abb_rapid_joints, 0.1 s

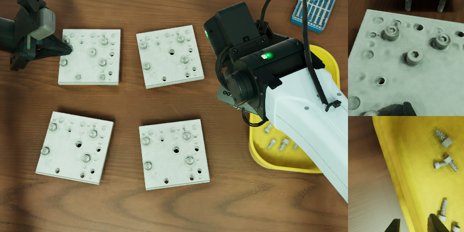R joints 25 107 80 -52 20 44, 377 -149 106, 28 -22 -93, -40 -91 9, 18. L joints 9 150 125 -74 55 98, 484 205 48, 6 -81 -59, -99 -11 5, 0. Camera 142 4 712, 30 -2 -95, 0 -100 2
T_ROB_R: MoveAbsJ [25.3,106.5,80.0,-52.0,20.3,44.4], vmax, fine, tool0;
T_ROB_R: g_MoveTo 17.8;
T_ROB_L: MoveAbsJ [9.3,150.1,125.0,-74.3,55.0,98.3], vmax, fine, tool0;
T_ROB_L: g_MoveTo 0.0;

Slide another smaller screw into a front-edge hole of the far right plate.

T_ROB_R: MoveAbsJ [20.6,102.3,81.3,-55.4,17.9,48.6], vmax, fine, tool0;
T_ROB_R: g_MoveTo 17.5;
T_ROB_L: MoveAbsJ [9.3,151.0,124.7,-74.4,52.4,98.4], vmax, fine, tool0;
